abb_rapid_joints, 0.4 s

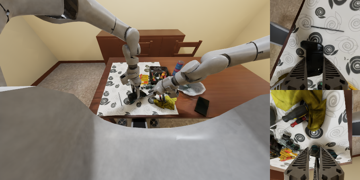R joints 36 -64 -154 -137 -99 23 10, 132 -77 58, 26 48 -84, -87 49 0, 43. L joints -24 13 129 -90 61 -57 3, 149 26 40, -13 -7 -99, 86 49 -15, 66. Base. Head 0 51. Camera -238 25 560, 64 1 -77, 0 -100 -1
T_ROB_R: MoveAbsJ [36.3,-63.8,-154.1,-137.4,-98.9,22.5,9.7], vmax, fine, tool0;
T_ROB_R: g_MoveTo 42.7;
T_ROB_L: MoveAbsJ [-24.0,13.0,129.2,-89.5,61.3,-57.1,2.9], vmax, fine, tool0;
T_ROB_L: g_MoveTo 66.3;
Set_base [0.0,0.0,0.0];
Set_head [0.0,50.9];

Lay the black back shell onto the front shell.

T_ROB_R: MoveAbsJ [37.8,-64.9,-155.4,-138.0,-99.9,23.4,8.6], vmax, fine, tool0;
T_ROB_R: g_MoveTo 44.0;
T_ROB_L: MoveAbsJ [-23.9,12.9,129.2,-89.5,61.5,-57.0,2.8], vmax, fine, tool0;
T_ROB_L: g_MoveTo 82.4;
Set_base [-0.1,0.0,0.0];
Set_head [0.0,50.8];
